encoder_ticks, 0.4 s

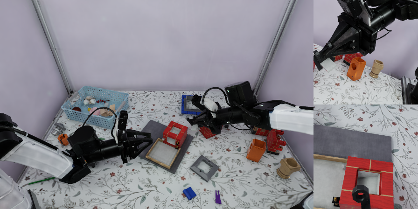R joints 31 84 55 -10 -25 -29, 312 -125 184, 39 72 -57, 92 -37 15, 6. L joints -50 90 22 73 25 -22, 197 55 217, 25 -96 9, -92 -21 32, 33. Camera -184 17 678, 77 1 -64, 1 -100 -1
2403,3008,2670,1937,1765,1720,6,1483,3071,2301,2881,2338,1794,33

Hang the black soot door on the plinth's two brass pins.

2422,3004,2649,2155,1592,1950,0,1483,3071,2301,2881,2338,1794,33
